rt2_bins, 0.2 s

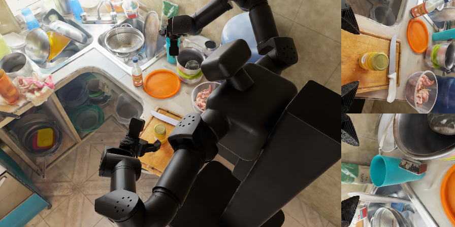R 612 -337 217, 47 -50 -73, 73 68 0, 90. L 263 203 179, 25 -70 -67, -95 -32 -1, 85. Camera -212 580 1222, 39 -42 -82, -74 -68 0

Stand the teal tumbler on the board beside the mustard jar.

0 128 128 128 128 128 128 12 124 169 126 130 128 148 25
